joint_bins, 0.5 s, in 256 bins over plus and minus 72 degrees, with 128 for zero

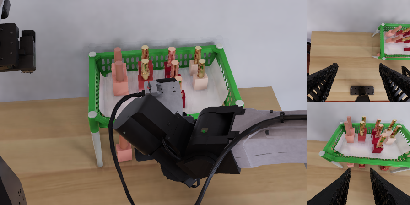R joints 66 76 52 -26 46 43, 246 21 176, 84 11 -54, 11 -99 -3, 44. L joints 12 78 99 -83 7 9, 283 273 300, 47 -1 -88, 1 -100 2, 94. Camera -250 64 742, 70 -6 -71, -8 -100 0

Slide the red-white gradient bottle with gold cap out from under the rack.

135 138 96 178 140 122 121 128 128 128 128 128 128 255
